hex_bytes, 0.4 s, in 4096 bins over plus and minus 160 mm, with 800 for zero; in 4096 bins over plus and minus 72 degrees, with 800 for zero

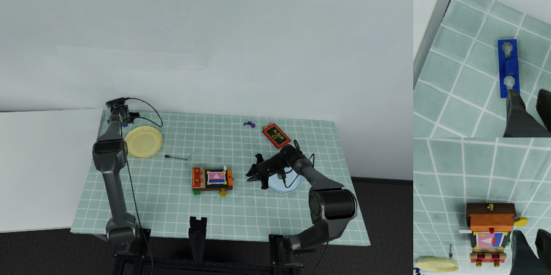R 204 921 381, -49 87 -4, 5 -1 -100, 15. L -376 980 698, -20 89 41, 93 5 36, 23. Camera 1025, 2 85 53, 100 -3 0

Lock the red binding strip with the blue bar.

800800800800800800D768107CD8188038037DCC66
